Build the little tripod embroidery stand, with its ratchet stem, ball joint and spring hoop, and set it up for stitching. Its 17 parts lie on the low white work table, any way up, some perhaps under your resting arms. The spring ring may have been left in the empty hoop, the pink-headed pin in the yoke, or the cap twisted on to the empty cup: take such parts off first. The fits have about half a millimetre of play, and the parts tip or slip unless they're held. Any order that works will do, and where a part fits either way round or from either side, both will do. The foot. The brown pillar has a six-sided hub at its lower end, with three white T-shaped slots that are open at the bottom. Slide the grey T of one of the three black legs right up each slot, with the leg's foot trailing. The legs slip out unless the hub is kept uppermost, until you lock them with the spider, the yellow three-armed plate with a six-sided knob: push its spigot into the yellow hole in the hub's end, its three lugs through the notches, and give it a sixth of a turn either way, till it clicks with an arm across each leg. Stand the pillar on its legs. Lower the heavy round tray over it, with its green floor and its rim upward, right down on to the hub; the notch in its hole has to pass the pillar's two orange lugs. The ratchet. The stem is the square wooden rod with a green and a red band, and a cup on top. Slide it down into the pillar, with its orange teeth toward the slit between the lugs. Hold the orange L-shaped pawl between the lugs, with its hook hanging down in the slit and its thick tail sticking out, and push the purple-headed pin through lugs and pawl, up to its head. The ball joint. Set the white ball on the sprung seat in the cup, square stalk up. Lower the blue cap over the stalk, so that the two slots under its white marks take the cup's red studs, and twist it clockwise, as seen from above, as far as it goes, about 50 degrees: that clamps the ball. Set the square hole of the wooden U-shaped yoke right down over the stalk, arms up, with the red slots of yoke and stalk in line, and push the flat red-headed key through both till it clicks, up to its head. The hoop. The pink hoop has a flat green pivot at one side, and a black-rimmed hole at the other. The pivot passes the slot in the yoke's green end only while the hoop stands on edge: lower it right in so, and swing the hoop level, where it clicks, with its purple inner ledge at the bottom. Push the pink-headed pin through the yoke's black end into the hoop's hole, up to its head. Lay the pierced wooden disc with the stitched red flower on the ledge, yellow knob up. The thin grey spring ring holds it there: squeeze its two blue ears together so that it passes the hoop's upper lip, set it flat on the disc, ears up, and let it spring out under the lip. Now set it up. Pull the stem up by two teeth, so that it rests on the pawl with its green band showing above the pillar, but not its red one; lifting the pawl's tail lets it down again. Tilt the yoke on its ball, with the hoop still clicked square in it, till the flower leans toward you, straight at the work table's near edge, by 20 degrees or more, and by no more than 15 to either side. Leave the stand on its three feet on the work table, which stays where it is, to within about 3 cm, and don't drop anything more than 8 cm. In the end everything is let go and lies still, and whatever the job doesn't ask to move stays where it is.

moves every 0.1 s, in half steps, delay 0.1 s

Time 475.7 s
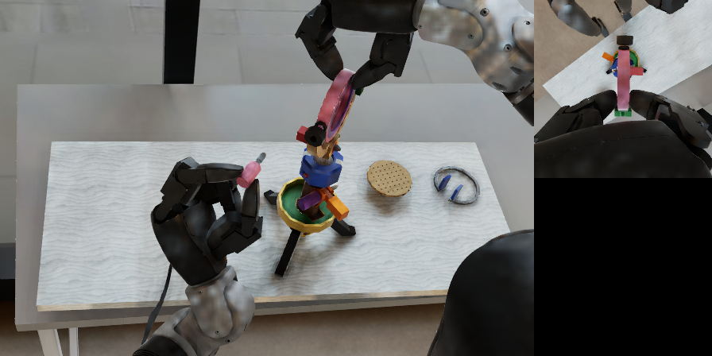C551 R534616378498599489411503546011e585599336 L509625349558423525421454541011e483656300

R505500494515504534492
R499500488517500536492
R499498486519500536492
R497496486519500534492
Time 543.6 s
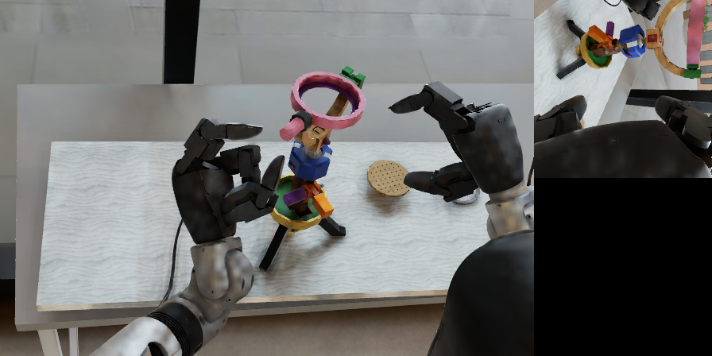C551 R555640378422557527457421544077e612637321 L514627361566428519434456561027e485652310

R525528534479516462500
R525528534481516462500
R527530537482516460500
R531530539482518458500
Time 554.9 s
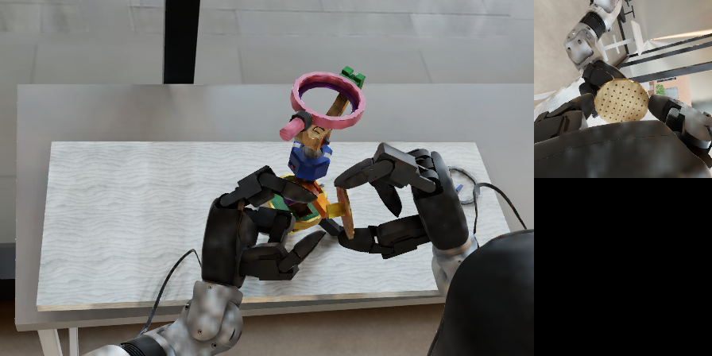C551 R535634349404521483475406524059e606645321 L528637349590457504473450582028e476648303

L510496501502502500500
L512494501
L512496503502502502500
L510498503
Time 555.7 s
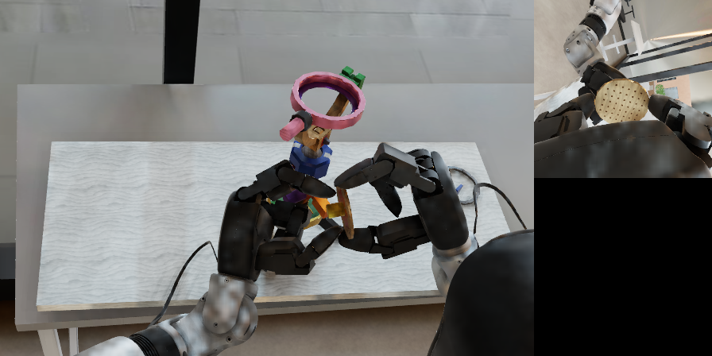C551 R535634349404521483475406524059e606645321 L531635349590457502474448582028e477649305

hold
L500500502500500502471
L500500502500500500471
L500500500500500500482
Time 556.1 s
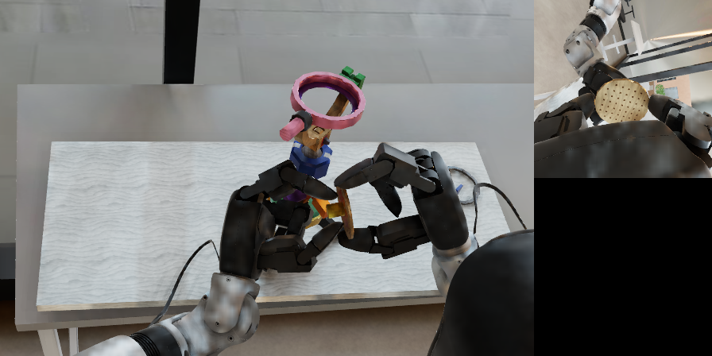C551 R535634349404521483475406524059e606645321 L532635349591458502474448581012e477649305

L498500500500500500491
L498500500500500500491
L500500500500500500491
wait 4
R500500500500500500521
R500500500500500500521
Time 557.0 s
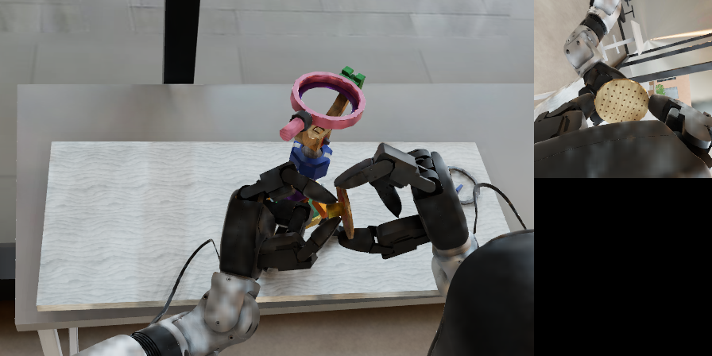C551 R535634349404521483475406524059e606645321 L532635349591458502474448581012e477649305

R512498503500500500518
R522496504500500500512
R539492508500500500508
R551488511500500502507
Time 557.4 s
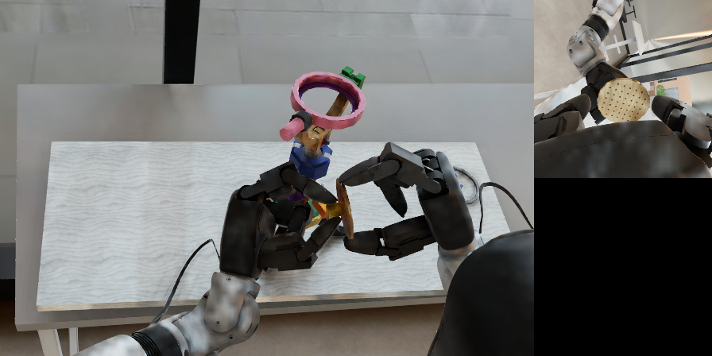C551 R538633349404522483474406524069e608643320 L532635349591458502474448581012e476648305

R555492517498504496468 L495488486499500508492
R550496521497506490467 L493474471499502516492
R542502524495508486476 L495468465498504520492
R536504525495508486488 L501468468498506520492
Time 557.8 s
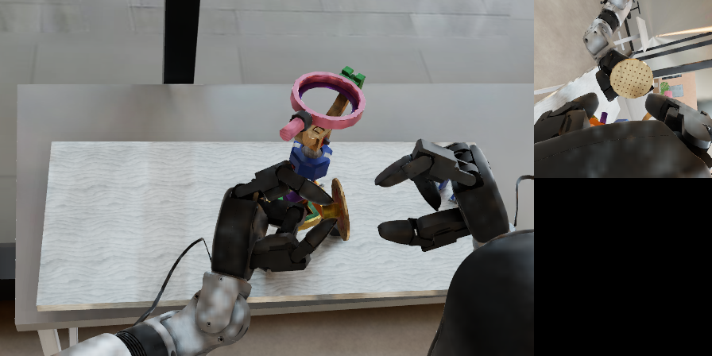C551 R547633352405528485469408525044e613639318 L530632346594465501479446582012e472643303

R534504525495508484495 L501470472498506520492
R534504527495510484500 L498472474498504520492
R539508536496514476500 L498462476495504528492
R544512542495516469500 L498452474495506536492
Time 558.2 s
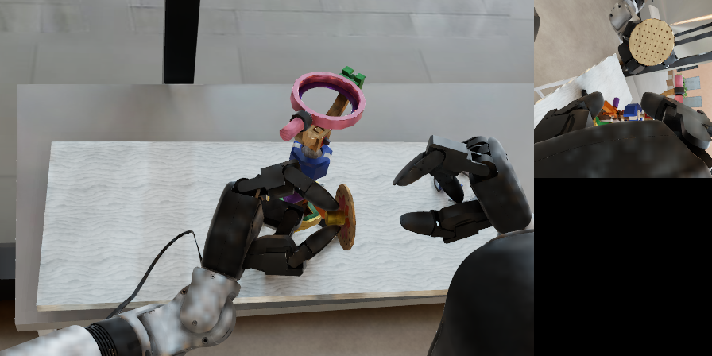C551 R552635355409539489459413529041e616634317 L529627341598480498490444582012e466631299

R548514547493518465500 L500446476494506542492
R548518549491520465500 L504448480492508541492
R546520548491520463500 L503452490490506541492
R546520548491522463500 L502454498488506541492
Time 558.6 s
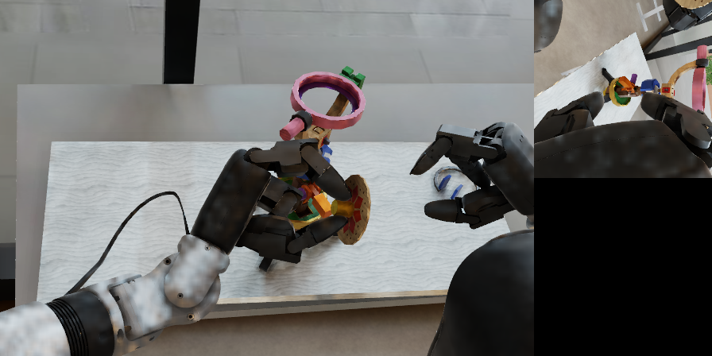C551 R560639363419558495444426537041e618629316 L529616337599508494510444582012e464615293

R544520548493522463500 L501460508488504541492
R544522550493522463500 L499462514488502541492
R542522550494522461500 L496468524490502541492
R544524548494522461500 L491468533490498541492
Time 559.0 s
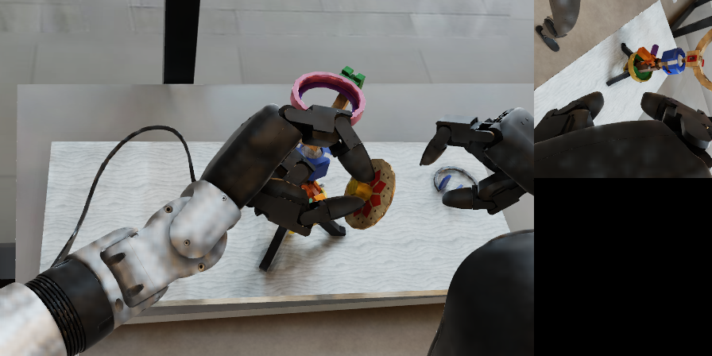C551 R566643370433575499434441546041e618626317 L531608337593534487529451582012e465606291

R544526548494522459500 L490472543490498541492
R544526548494522459500 L487474549492496543492
R544528548494522459500 L487478557492496543492
R544530548494522461500 L484480563494494544492
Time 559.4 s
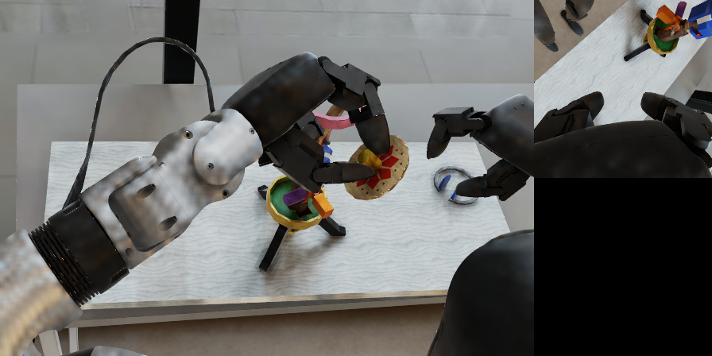C551 R571648377453588501427460556041e617624320 L532604342579558481546463581012e467604300

R544530548496522461500 L484486569494494544492
R544532548496522459500 L481490573494494544492
R544534548496522459500 L481494575496494544492
R546536548496522459500 L483496577496494542492
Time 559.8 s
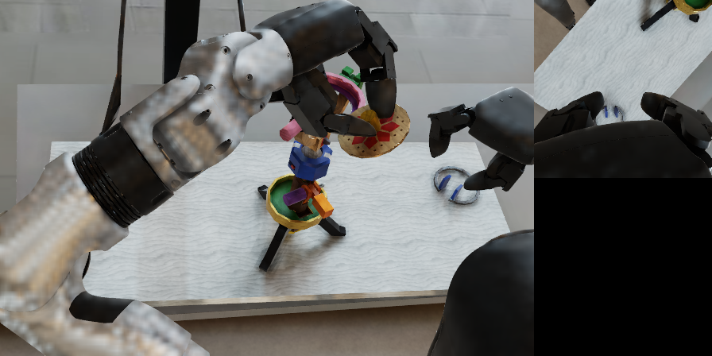C551 R576654384475597501425480564041e613624324 L532601351560577477557479579012e474600312

R548544549496522459500 L483502579496494544492
R550550549496522459500 L485504579498496544492
R541554536497518470500 L485512579500498544492
R534550525500514480500 L485520579500498542492
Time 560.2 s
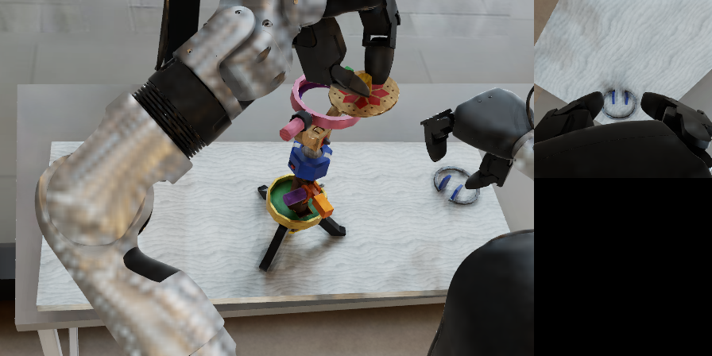C551 R581664391496600498429499571041e608626329 L532603363536590474562497578012e484595320

R525528514503510490500 L483514555499496528492
R519510510503506494500 L482518543502494518492
R513498507 L487524531503496512492
R511496507 L493528530501498512492
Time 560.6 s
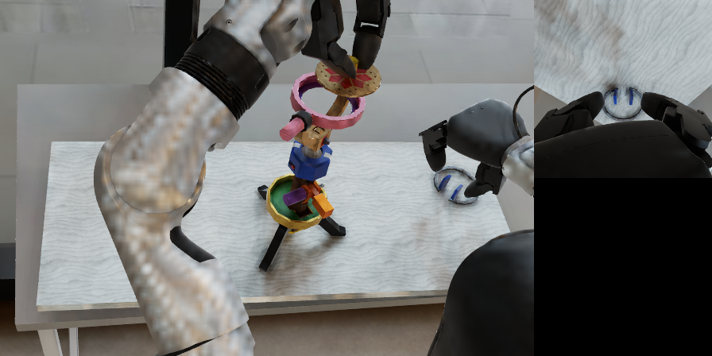C551 R582669392500600497431502572041e606628330 L531608370522594473563507578012e491595325

R507494507 L493524528501498510492
R507492507 L494516522501496506492
R506492505 L493514515
R504494504 L495514512
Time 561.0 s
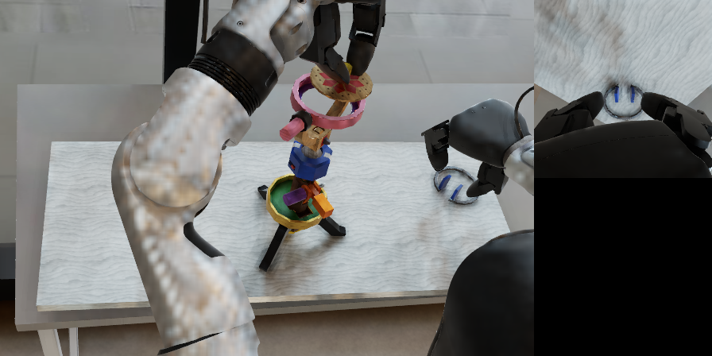C551 R583668392500600498432502573041e605628330 L531612373518594473562511577012e493597327

R504496502 L497514512
R502498502 L497512510
L497510510
L497510508
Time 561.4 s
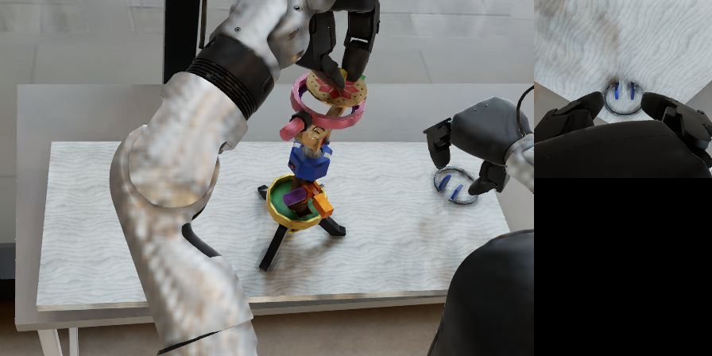C551 R583668392501600498432502573041e605628330 L531615374518594472563511577012e493598327

L495504510
L495498508
L495496508
L495496506
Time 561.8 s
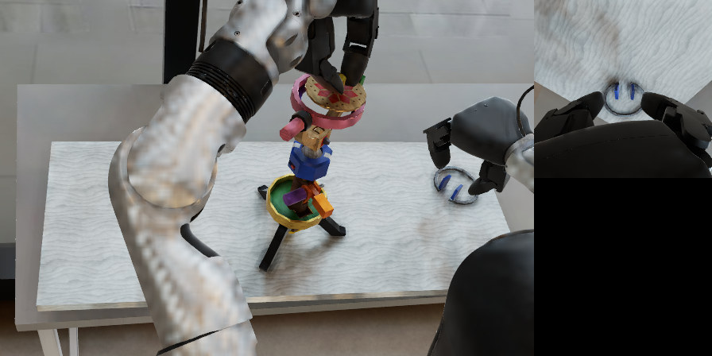C551 R583668392501600498432502573041e605628330 L531616375518594472562511577012e492599327

L495496506
L495496506
L495496506
L498496504
L500496502
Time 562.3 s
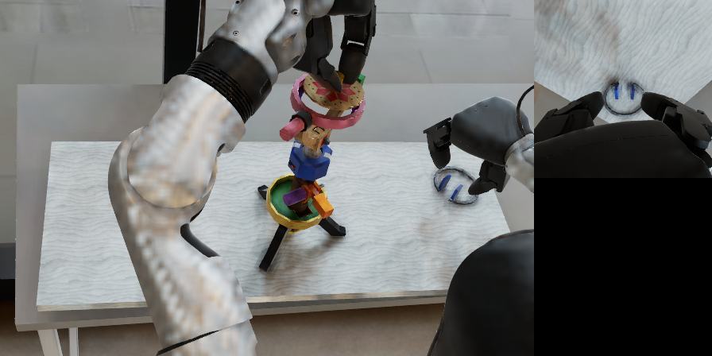C551 R583668392501600498432502573041e605627330 L530616375518595473561510578012e492599327

hold
hold
hold
hold
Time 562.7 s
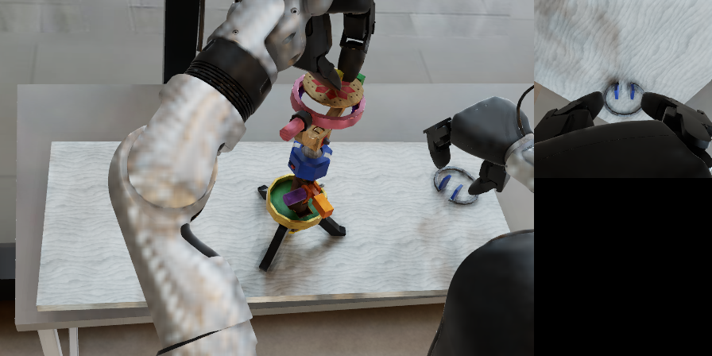C551 R583668392501600498432502573041e605627330 L530616375518595474561510578012e492599327

hold
L500504500
L500508502502500502492
L498512502
L496516502
L496514500
L496508500
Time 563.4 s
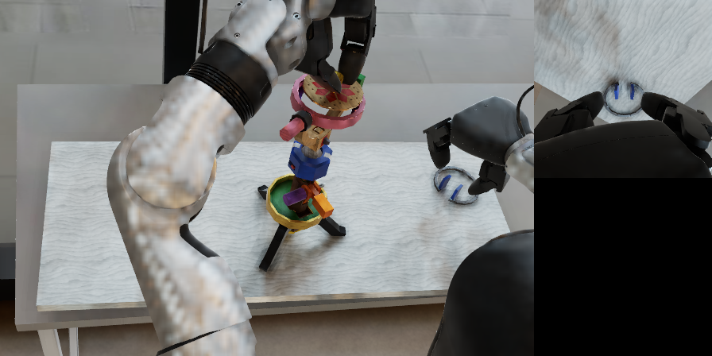C551 R583668392501600498432502573041e605628330 L530617376517595475562509578012e492599327

L496504500
L496504502
L496504502
L496504502
hold
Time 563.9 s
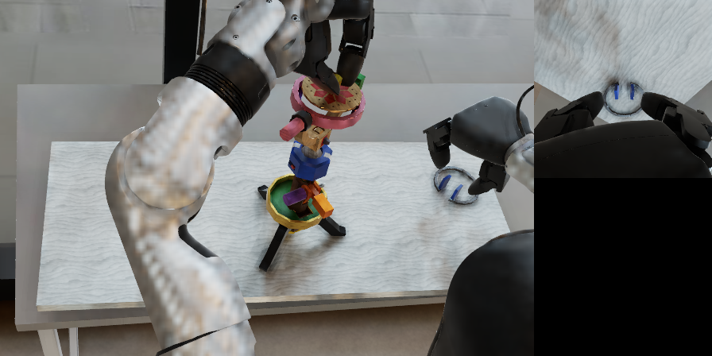C551 R583668392501600498432502573041e605628331 L530618376517595475561510578012e492599327

hold
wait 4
L500500500502500498492
L500502500
L500506498
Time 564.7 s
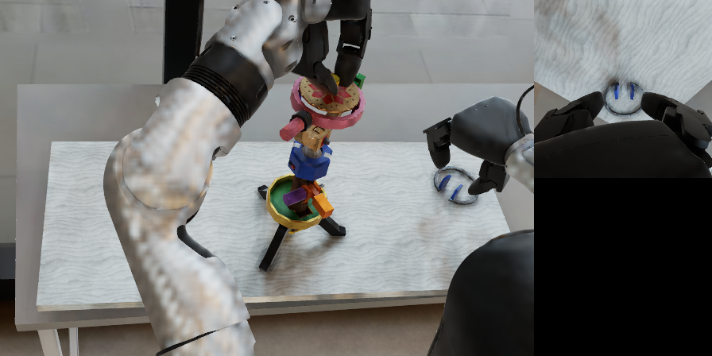C551 R583668392501600498432502573041e605628331 L529618376518595475561509579012e491600327

L502506498
L502506500
L502506500
L500508498
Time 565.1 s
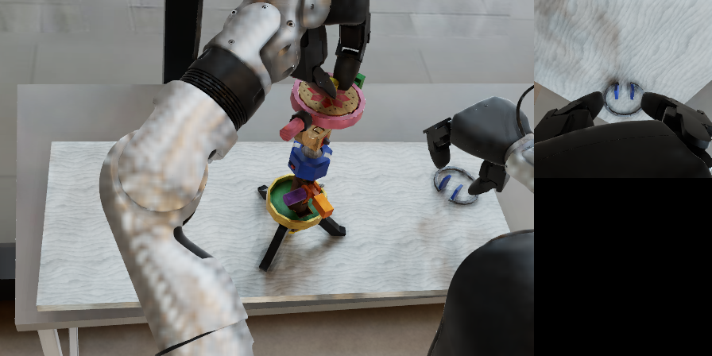C551 R583668392501600498432502573041e605628331 L529619376518595475561509579012e491600327

L502508498
L502508498
L502508500
L500508498
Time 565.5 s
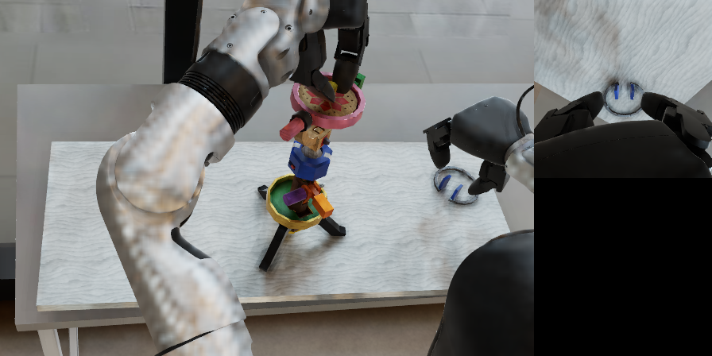C551 R583668392501600498432502573041e605628331 L530621376518595475561509578012e490601327

L500504500
hold
hold
hold
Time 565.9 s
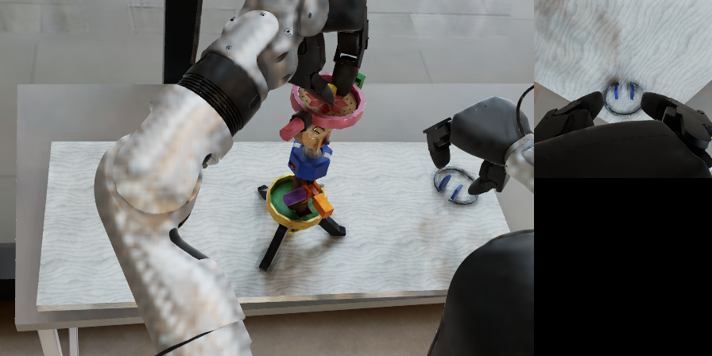C551 R583668392501600498432502573041e605628331 L529621376518595476561509579012e490601327

L500500500500500500519
L500498500500500500519
R502512500 L498490502500500500515
R502526502500502502500 L498480504500500500510
R502532502 L495468506500502500508
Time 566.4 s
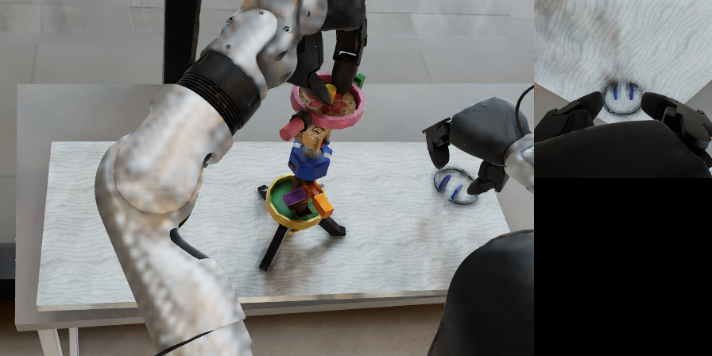C551 R583669393500600499432501573041e605628331 L529620376518595475561509579019e491600327

R506530499 L495460508500502500507
R506522499 L493456507500502500506
R504518498500500500500 L491456507502500500505
R504516498 L493472505502500500505
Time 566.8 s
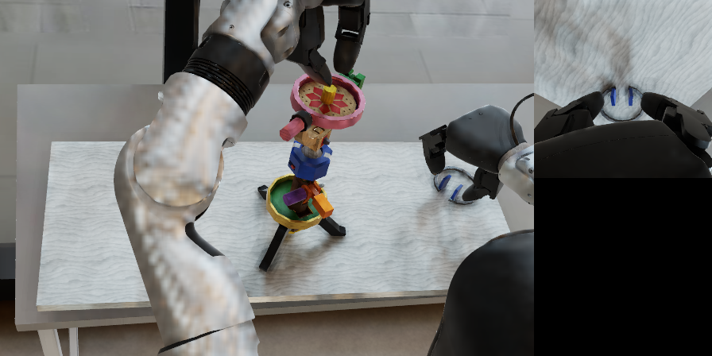C551 R583673393499600499432500574041e603630331 L528613378518595475561509579021e494598328

R504514496 L496486502502500500505
R504512496 L500496498500502502505
R502508496 L502496498500502502505
R502508496498500500461 L500496498500502500505
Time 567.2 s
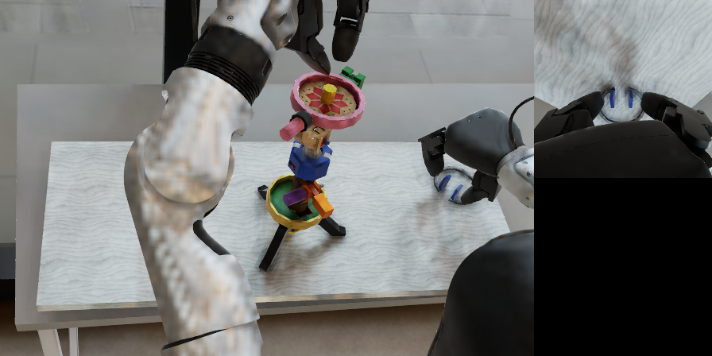C551 R583674393499600500432499574041e603631331 L528612378519595475561509579021e495597328

R502506496498500500461 L500496498502502500505
R502506496498500500475 L502496498502502500505
R500506496498500500488
R500504496500500500488
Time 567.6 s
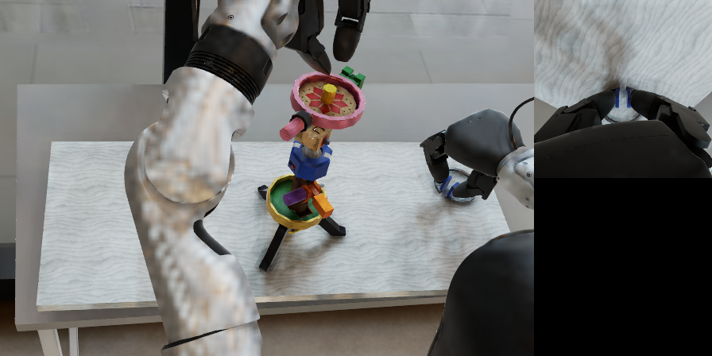C551 R583674393499600500432499574015e603631331 L528612378518595476561509579021e495597328

R502504496498500500488
R502498498
R502490498
R500482498
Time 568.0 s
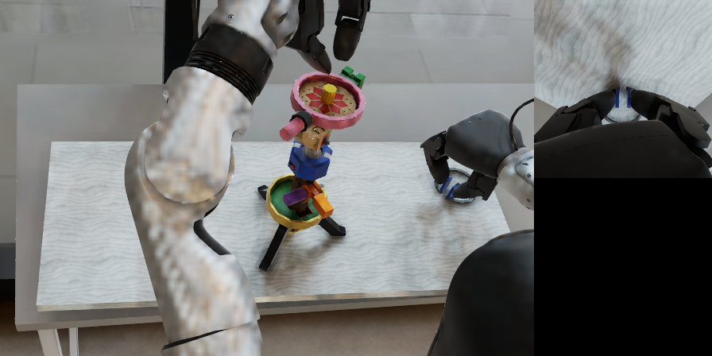C551 R584674393500600499432500573015e603631331 L528612378518595476561508579021e495597328

R498474500
R496474504
R495472506506502503490
R495472508506502505490
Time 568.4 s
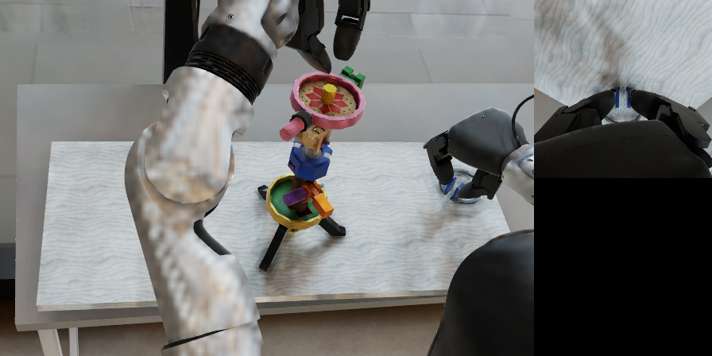C551 R584672392502600497432503573015e605629331 L528612378518595476561508579021e495597328

R495470508504502504490
R495470508
R495470506
R493474505
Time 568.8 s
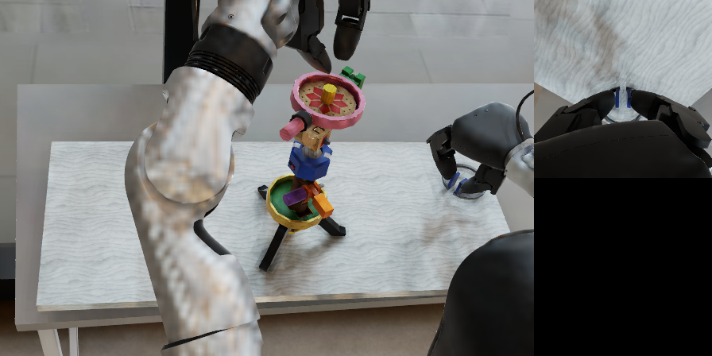C551 R585669392502600497432503574015e605628330 L528612378518595476561508579021e495597328

R493478505506500505490
R495482506506500505490
R495484508
R495486508
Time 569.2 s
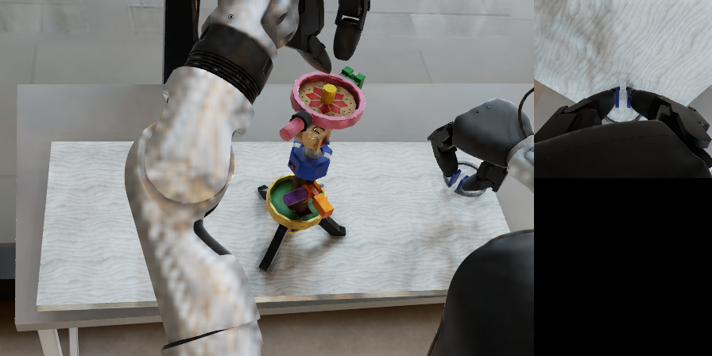C551 R584668392501600498432503574015e606627330 L528612378518595476561508579021e495597328

R495488508
R495488506
R495490506
R498492504
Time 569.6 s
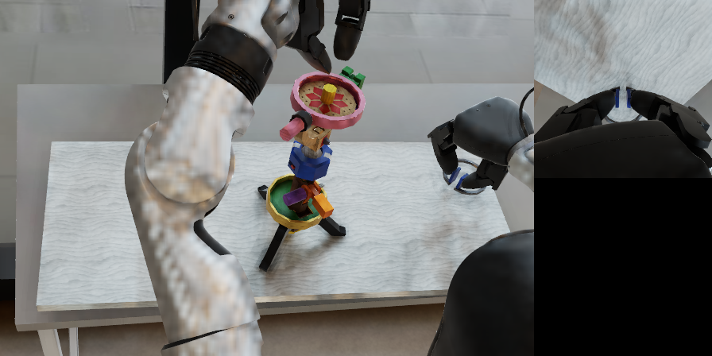C551 R584667392500600499432501574015e606627330 L528612378518595476561508579021e495597328

R500494502
hold
hold
hold
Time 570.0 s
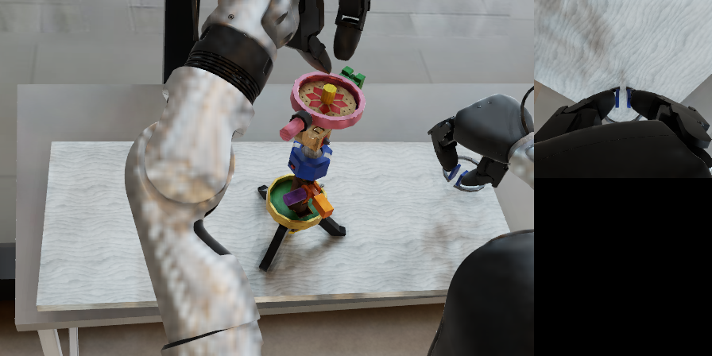C551 R584667393500600500432500574015e606627330 L528612378518595476561508579021e495597328

hold
R497476494 L491490493
R493452487500496500490 L479478488
R484432478498492502490 L464486477
R476428474496490502490 L455498470
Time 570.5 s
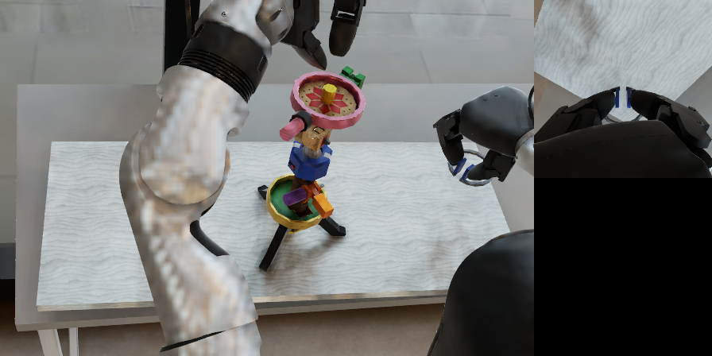C551 R584659391500600500432500573015e609623329 L524609376518596477561508579021e492597326

R476430472496490502490 L455508466
R475432470496490502490 L455520464
R473432467496490504490 L449526463
R473432467498488504490 L447528461
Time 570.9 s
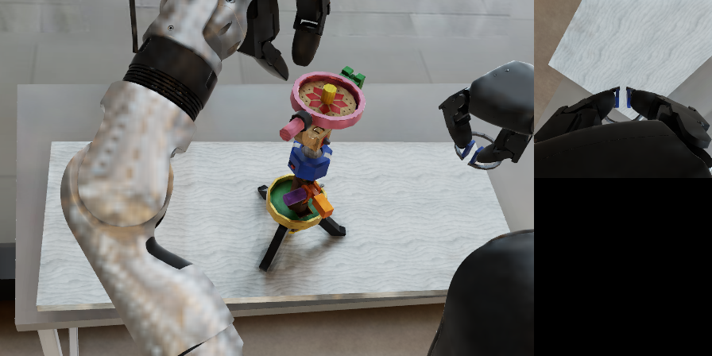C551 R580646386499600498428501569015e611617326 L514611371518596477560508580021e483598320

R469434467498488504490 L451530461
R467436465496486502490 L451534461
R465438465496486502490 L451534461
R465438465496488502490 L451534461
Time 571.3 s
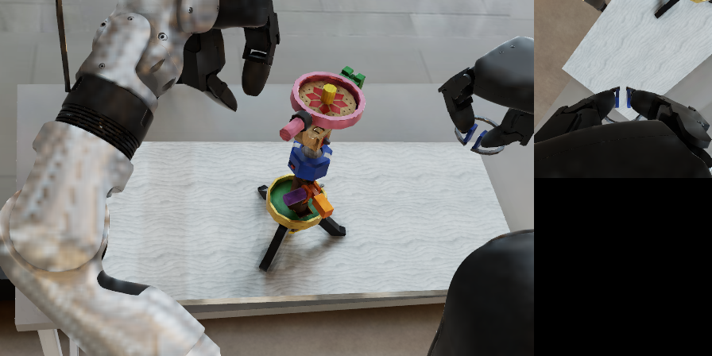C551 R575634381498600497422500563015e612612325 L503617364518595476560509580021e474601313

R461440464496488504490 L451534461
R461442464496488504490 L453536464
R459444466496488502490 L455534466
R453446468494488501490 L457532468
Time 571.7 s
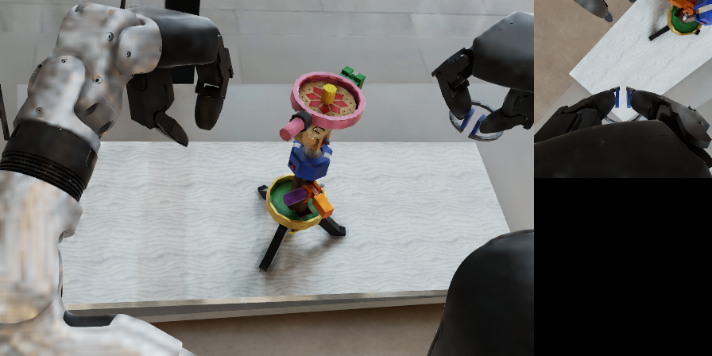C551 R568622375497600496418500557015e611608325 L493623358518595476560509580021e468604305

R452448472494488501490 L459532470
R448452475494490501490 L464528473
R446454481496490502490 L470522477
R445456485496492502490 L474518482
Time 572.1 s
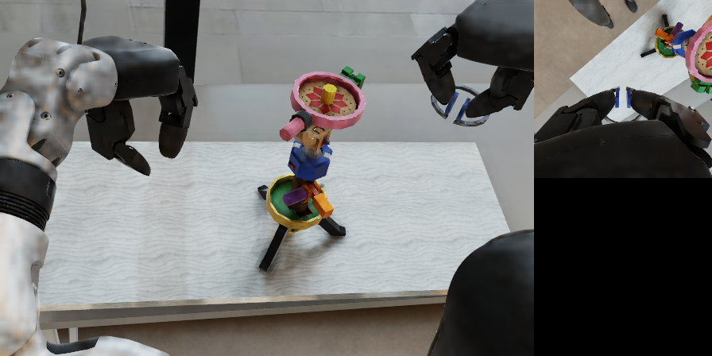C551 R558612369497600495413500550015e605603328 L486627353517596476561508579021e466605299

R440462493496494504490 L483512488
R434468500496496502490 L493506493
R433474504496498502490 L498502496
R435484512496500500490 L498502498
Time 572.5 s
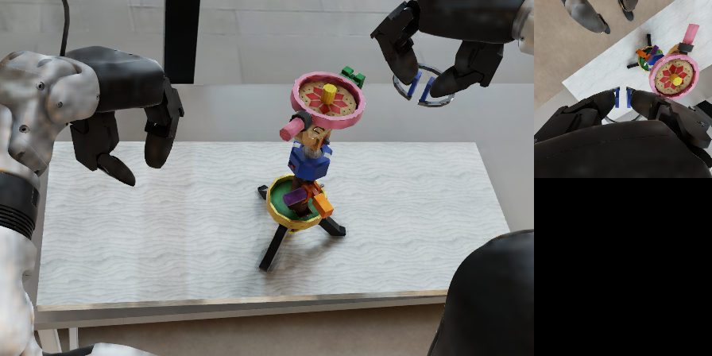C551 R545605367496600493410499544015e596599332 L484628352517596476562508578022e466605298

R434494518 L498502498
R438498520 L498504498
R462500521500506500490
R476514518
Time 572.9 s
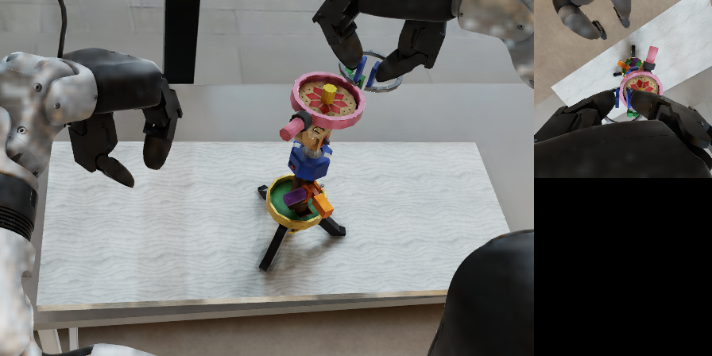C551 R533603368495599491409500542015e586596335 L484629352518595476561508578022e466605298

R480526516
R479532512
R483530512
R489524511
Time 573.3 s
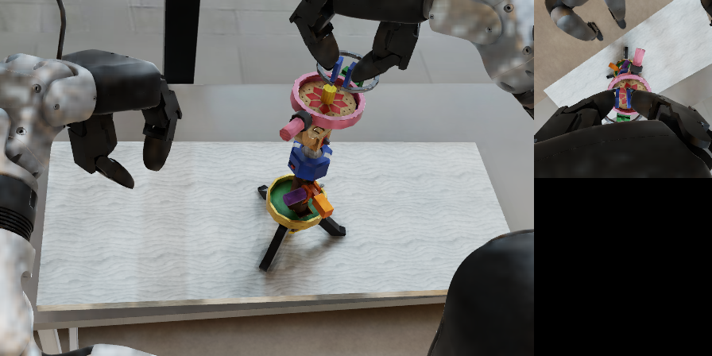C551 R529607370494599491410499543015e583597336 L484629352519595476561508579022e466606298

R493522509
R497522510
R497524508
R497524506
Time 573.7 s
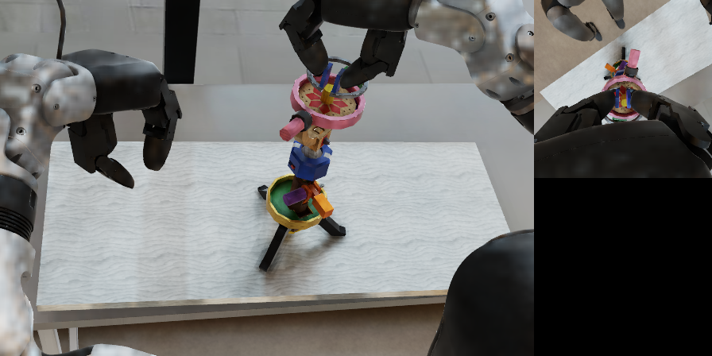C551 R527609370494599491410499543015e582599336 L484629352519595476561508579022e466606298

R497524506
R499518506
R501512506
R501510506
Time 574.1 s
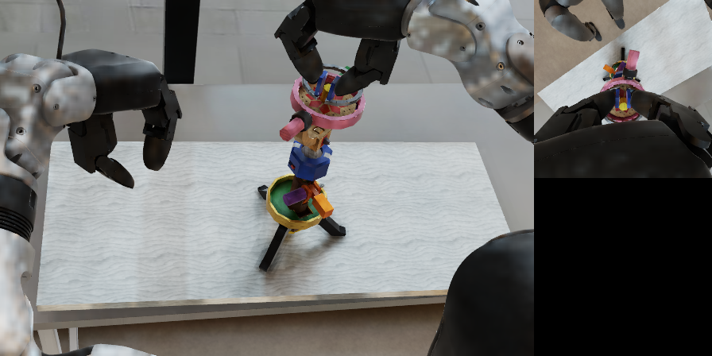C551 R527611370494599491410499543015e582600337 L484629352519595476561508579022e466606298

R501508506
R503508506
R503508506
R502506504
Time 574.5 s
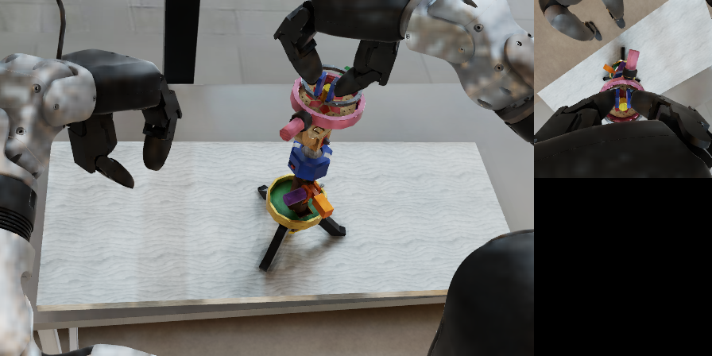C551 R527612370495599491410499544015e582600337 L484629352519595476561508579022e466606298

R502504504
hold
hold
hold
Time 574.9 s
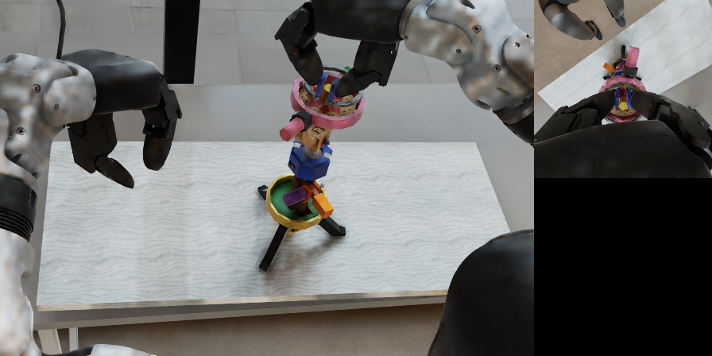C551 R527612371495600491410500544015e582600337 L484629352519595476561508579022e466606298

hold
R498504500
R498508500
R498512498
R498512498
R500506498
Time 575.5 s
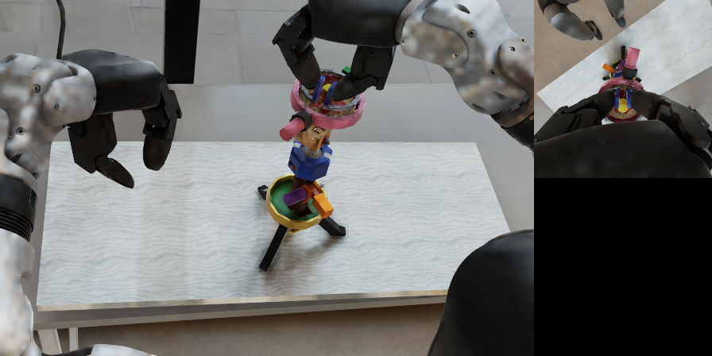C551 R527614371496599491410500544015e582601337 L484629352519595476561508579022e466606298

hold
hold
hold
hold
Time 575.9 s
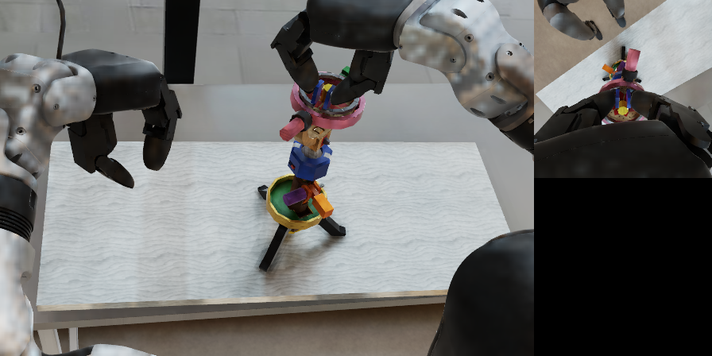C551 R527615371496600491410500544015e583601337 L484629352519595476561508579022e466606298

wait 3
R500500502
hold
R500504500
R500506500
R498508498
R500508500
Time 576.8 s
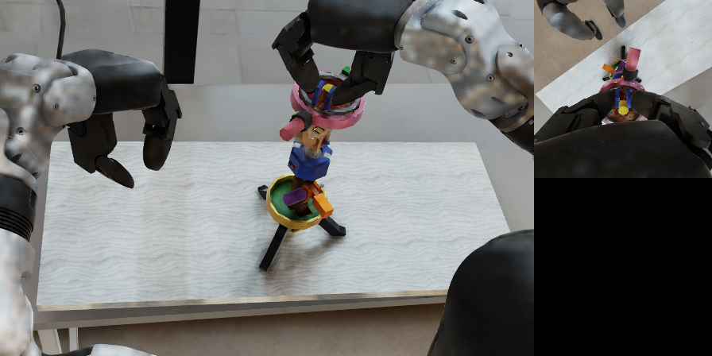C551 R527615371495600491410500544015e583602337 L484629352519595476561508579022e466606298

R500508500
R500508500
R500508500
R500508500
